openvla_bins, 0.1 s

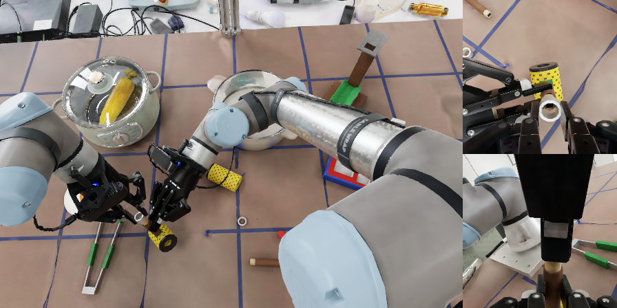R -181 163 688, -54 84 -6, -64 -37 67, 18. L -207 133 653, 36 63 69, -78 61 -15, 23. Camera 800, -5 -41 -91

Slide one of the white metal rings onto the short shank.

128 128 128 128 128 128 0 128 129 129 128 128 128 0
